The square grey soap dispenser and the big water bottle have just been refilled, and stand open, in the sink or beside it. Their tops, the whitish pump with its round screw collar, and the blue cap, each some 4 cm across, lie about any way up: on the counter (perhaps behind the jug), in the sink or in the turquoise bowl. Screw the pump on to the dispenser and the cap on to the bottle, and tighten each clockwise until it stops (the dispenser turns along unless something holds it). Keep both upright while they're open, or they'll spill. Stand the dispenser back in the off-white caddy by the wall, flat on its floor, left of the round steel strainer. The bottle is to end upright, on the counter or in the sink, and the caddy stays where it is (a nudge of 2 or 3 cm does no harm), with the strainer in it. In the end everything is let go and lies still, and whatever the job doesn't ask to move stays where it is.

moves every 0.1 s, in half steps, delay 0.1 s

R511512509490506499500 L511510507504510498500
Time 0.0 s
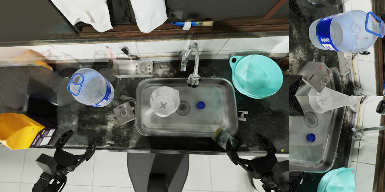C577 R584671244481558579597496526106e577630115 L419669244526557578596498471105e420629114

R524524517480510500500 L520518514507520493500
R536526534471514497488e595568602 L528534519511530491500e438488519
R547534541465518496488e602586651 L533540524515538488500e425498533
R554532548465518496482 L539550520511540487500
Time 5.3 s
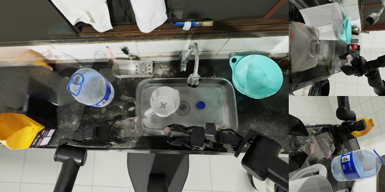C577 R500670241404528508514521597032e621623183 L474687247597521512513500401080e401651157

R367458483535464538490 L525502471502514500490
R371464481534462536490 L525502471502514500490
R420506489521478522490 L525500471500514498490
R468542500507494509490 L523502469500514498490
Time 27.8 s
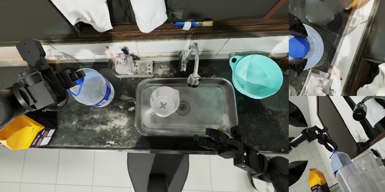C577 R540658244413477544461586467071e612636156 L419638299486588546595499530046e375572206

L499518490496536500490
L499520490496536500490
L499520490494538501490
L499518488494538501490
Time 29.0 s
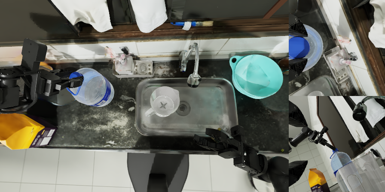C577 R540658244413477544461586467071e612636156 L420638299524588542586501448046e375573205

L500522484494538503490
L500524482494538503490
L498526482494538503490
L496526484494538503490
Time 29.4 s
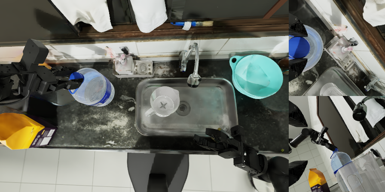C577 R540658244413477544461586467071e612636156 L421638298535588534567502426046e374575205

L494526485494536503490
L494526485492536503490
L492526485492536503490
L491524489494536503490e501518510
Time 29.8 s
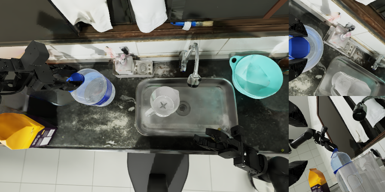C577 R540658244413477544461586467071e612636156 L422638297542588522543502410046e374576205

L493524489494534501490e501520512
L495522491494534501490
L493522491494520503490
L493522495496504502490
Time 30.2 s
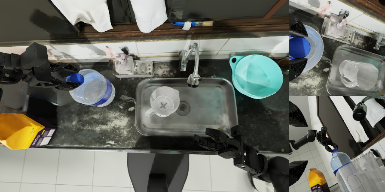C577 R540658244413477544461586467071e612636156 L421638297545588512521502402046e374577206

L495524493
L495524493
L500500500500500500490
hold
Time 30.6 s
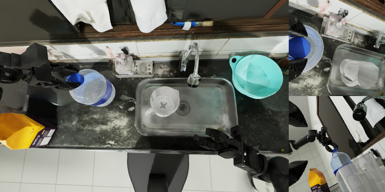C577 R540658244413477544461586467071e612636156 L421638297545588512521502402046e374578207

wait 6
L500502500500500500521
L500502500500500500521
L500502500500500500518
L500498502500500500508
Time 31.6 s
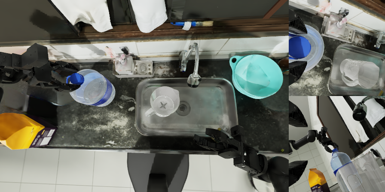C577 R540658244413477544461586467071e612636156 L421639297545588512521502402063e374578207

hold
hold
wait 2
L492474497
L483448496
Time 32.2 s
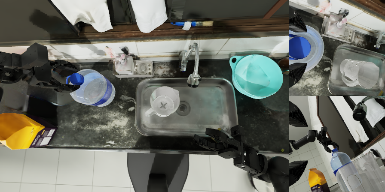C577 R540658244413477544461586467071e612636156 L421638296545589510521501402065e374577206

L478430499
L478430499
L486458502
L494484503
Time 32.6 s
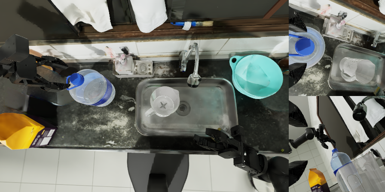C577 R540658244413477544461586467071e612636156 L417626296545588512521502402065e374575205

hold
hold
hold
hold
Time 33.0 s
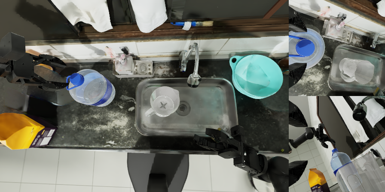C577 R540658244413477544461586467071e612636156 L417626296545588512521502402065e374575205

hold
hold
hold
hold
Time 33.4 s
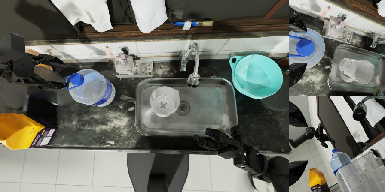C577 R540658244413477544461586467071e612636156 L417626296545588512521502402065e374575205

hold
hold
hold
hold
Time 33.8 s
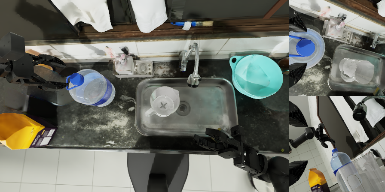C577 R540658244413477544461586467071e612636156 L417626295545588512521502402065e374575205

done
